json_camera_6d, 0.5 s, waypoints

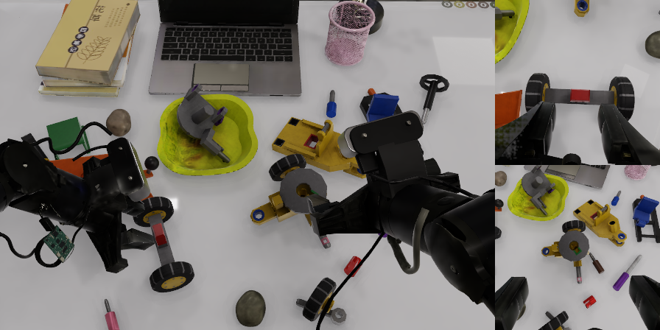R 129 31 586, -22 -12 97, 95 -27 18, 89. L -151 82 696, 47 33 82, 34 79 -51, 36. Camera 726, 0 -56 -83
{"right": {"position": [0.129, 0.031, 0.586], "rotation": [-0.237, -0.957, -0.168, 0.947, -0.266, 0.181], "gripper": 0.089}, "left": {"position": [-0.151, 0.082, 0.696], "rotation": [0.813, -0.522, -0.259, 0.341, 0.787, -0.514], "gripper": 0.036}}

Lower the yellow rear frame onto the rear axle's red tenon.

{"right": {"position": [0.139, -0.039, 0.712], "rotation": [-0.575, -0.788, -0.223, 0.627, -0.599, 0.498], "gripper": 0.089}, "left": {"position": [-0.151, 0.082, 0.694], "rotation": [0.810, -0.529, -0.252, 0.346, 0.779, -0.523], "gripper": 0.037}}
